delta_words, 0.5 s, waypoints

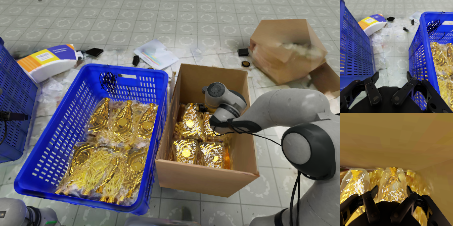R 242 902 608, 16 93 32, 98 -12 -15, 89. L -613 635 406, 5 88 48, 100 -1 -9, 89. Camera 1032, 0 83 56, 100 0 0

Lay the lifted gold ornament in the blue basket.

R right 2 down 14 away 4 tipaway 1 ccw 1
